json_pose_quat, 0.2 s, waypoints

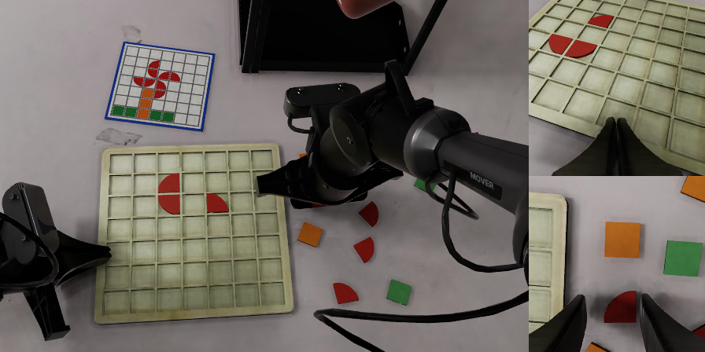R 333 -141 19, 21 4 -98, 15 -99 -1, 38. L 251 111 15, 30 -78 -55, -93 -37 2, 0. Camera 5 -1 702, 45 -10 -89, -3 -99 10
{"right": {"position": [0.333, -0.141, 0.019], "rotation": [0.012, -0.991, -0.073, -0.108], "gripper": 0.038}, "left": {"position": [0.251, 0.111, 0.015], "rotation": [0.273, 0.730, -0.493, 0.387], "gripper": 0.000}}

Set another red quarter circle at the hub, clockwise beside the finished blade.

{"right": {"position": [0.324, -0.146, 0.021], "rotation": [0.009, -0.992, -0.072, -0.099]}, "left": {"position": [0.238, 0.125, -0.008], "rotation": [0.257, 0.756, -0.498, 0.338]}}
